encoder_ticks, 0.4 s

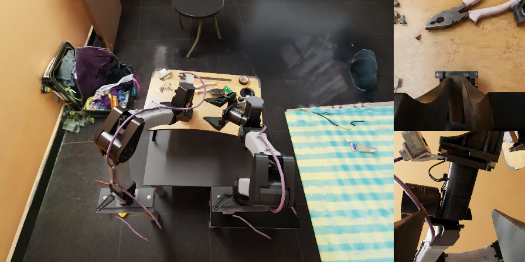R joints -5 74 30 22 -54 88, 311 -96 192, 61 76 -22, -34 1 -94, 87. L joints -35 107 64 6 -21 -15, 427 -6 79, 82 -13 -56, -17 -99 -1, 16. Camera -153 -33 892, 46 -2 -89, -1 -100 2
1995,2885,2389,2299,1436,3054,87,1647,3265,2774,2121,1806,1881,16

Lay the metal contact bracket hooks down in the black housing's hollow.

1995,2885,2389,2299,1436,3054,87,1648,3275,2782,2094,1814,1871,0
